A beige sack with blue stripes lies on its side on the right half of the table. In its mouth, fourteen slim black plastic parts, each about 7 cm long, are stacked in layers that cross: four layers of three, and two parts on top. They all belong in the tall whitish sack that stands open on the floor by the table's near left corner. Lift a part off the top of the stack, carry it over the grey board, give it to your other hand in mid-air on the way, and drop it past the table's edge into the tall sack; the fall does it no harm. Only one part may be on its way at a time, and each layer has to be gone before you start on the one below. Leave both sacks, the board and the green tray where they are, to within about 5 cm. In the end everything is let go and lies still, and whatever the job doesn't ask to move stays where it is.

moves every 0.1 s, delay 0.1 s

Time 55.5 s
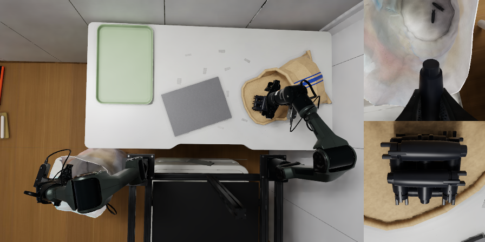C586 R609754279495600500477499403099 L394757192493599490527512596013

R506507497 L494498491
R506507498 L495498492
R506507498 L495498492499500502490
R506507498 L494499491
R506507498 L494499491
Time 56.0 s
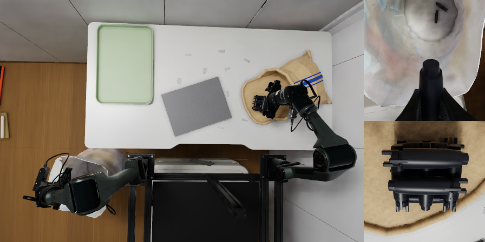C586 R610755279496600500477499403099 L393758189493599490526512596013

R506506497 L495498493
R505506497 L496497495
R504506497 L496497497
R504506497 L496497498
R503505497 L497498498
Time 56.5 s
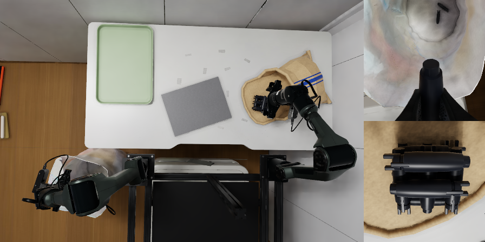C586 R611755279496600500476499403099 L392758188492599490526512596013

R503505497 L497498498
R503504497 L497498498
R502503498 L498498499
L499499499
L499499500
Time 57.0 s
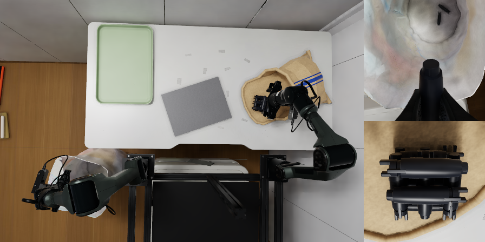C586 R612756278497600499477498403099 L392758187491599489526513596013

hold
hold
R500504500 L500499500500500501533
R500507500 L500499500500500501533
R500511500500499500500 L500499500500500500523
R499512500 L501500500500500500505
